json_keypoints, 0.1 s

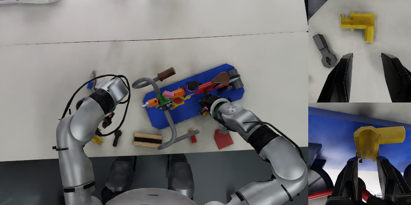R 311 -156 34, 40 31 -86, -62 78 -1, 20. L 229 175 41, -40 24 -88, 62 78 -7, 32. Camera 176 -7 862, 15 2 -99, 3 -100 -1
{"right": {"points": [262.6, -192.8, 137.1, 323.1, -171.2, 33.8, 298.5, -140.1, 33.5]}, "left": {"points": [277.3, 146.0, 147.0, 245.3, 194.9, 39.0, 213.2, 154.5, 42.6]}}

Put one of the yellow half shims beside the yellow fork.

{"right": {"points": [262.6, -192.7, 137.1, 316.9, -163.4, 33.7, 304.5, -147.7, 33.6]}, "left": {"points": [276.8, 147.3, 151.3, 245.0, 200.9, 45.6, 212.6, 160.6, 47.5]}}
